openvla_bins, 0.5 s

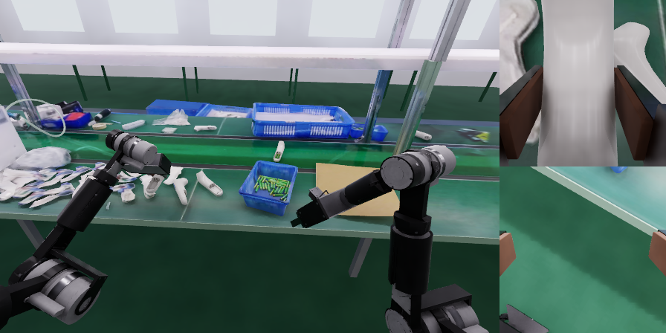R 150 135 625, -30 43 85, 87 -24 43, 74. L -340 33 898, 3 35 94, 100 4 -5, 35. Base. Camera 601, 2 -85 -52

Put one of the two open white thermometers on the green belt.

128 128 128 128 128 128 255 128 128 128 128 128 128 71 148 132 127
